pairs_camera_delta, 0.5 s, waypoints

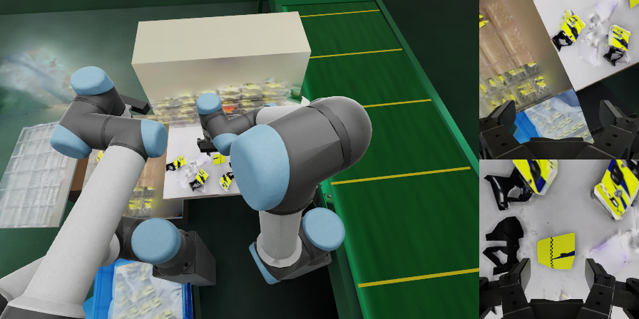R -88 -29 1011, 2 49 87, -100 5 -1, 56. L -319 -30 800, 2 49 87, 93 31 -19, 85. Camera 924, -1 -48 -88

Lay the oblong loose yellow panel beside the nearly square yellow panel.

R: position x=-35 y=-73 z=+47 rotation rx=+0.5 ry=+0.1 rz=+0.6 | L: position x=+0 y=+0 z=+0 rotation rx=+0.0 ry=-0.1 rz=+0.0 grip=-1
